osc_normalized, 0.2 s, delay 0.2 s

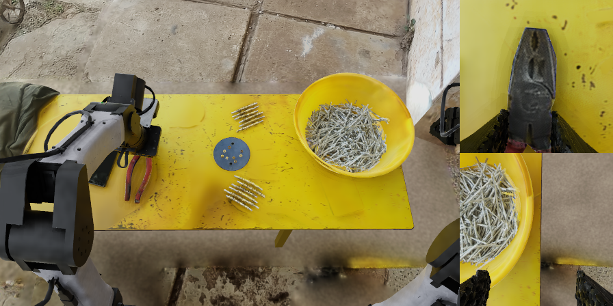R 400 -400 171, 40 22 -89, 8 -98 -21, 62. L 386 229 25, 27 0 -96, -7 -100 -2, 31. Camera 1 1 854, 42 3 -91, 8 -100 0

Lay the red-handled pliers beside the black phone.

[0.000, 0.000, 0.000, 0.000, 0.000, 0.000, -0.33, 0.002, -0.001, -0.009, 0.000, -0.004, 0.005, 1.00]
